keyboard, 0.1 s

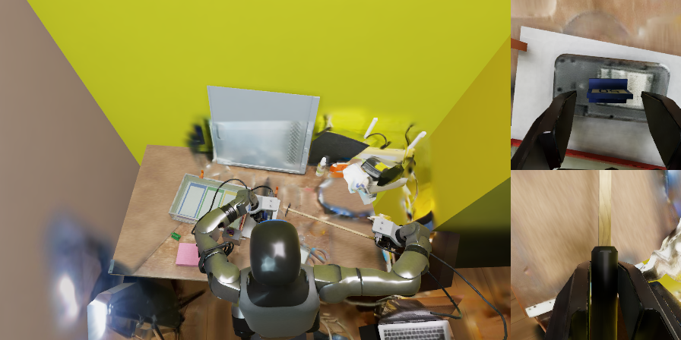R 406 1045 315, -31 94 14, 41 0 91, 18. L 4 1114 441, 37 93 -3, -7 -1 -100, 54. Camera 1156, -2 87 50, 100 2 0

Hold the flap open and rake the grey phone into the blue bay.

R> x18 L> r8
